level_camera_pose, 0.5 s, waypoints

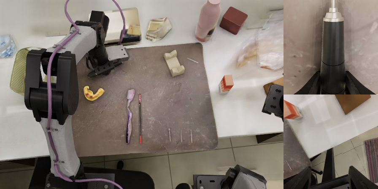R 317 647 197, 8 97 22, 93 0 -36, 46. L -176 843 409, 0 100 1, 42 1 -91, 28. Camera 861, -5 94 34, 100 5 0
R579662299508597522593500464046 L456711352500600501542501409028

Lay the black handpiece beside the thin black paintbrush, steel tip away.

L455704352500600501543501410000
